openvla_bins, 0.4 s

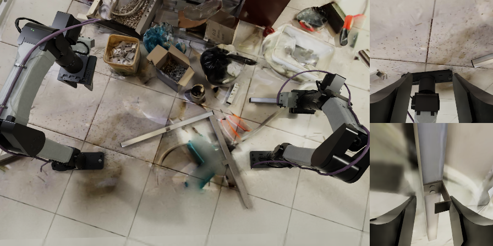R 511 -90 948, -3 -11 99, 5 -99 -11, 43. L -355 -132 764, -4 16 99, 98 18 1, 53. Camera 923, 4 -17 -99

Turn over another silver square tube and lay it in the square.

127 129 126 126 128 128 0 128 128 128 128 128 128 157
